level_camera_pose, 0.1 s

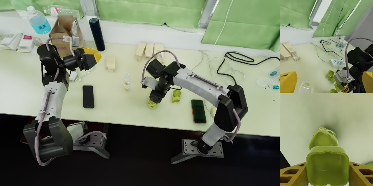R 104 732 381, -13 99 7, 47 0 88, 43. L -176 518 471, 90 0 43, 37 -52 -77, 79. Camera 852, 2 88 48, 100 -2 0
R526683345487599507547500588043 L456629368590500543537448423079

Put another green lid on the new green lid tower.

R525684344486599506545501589032 L456629368590500543537448423078
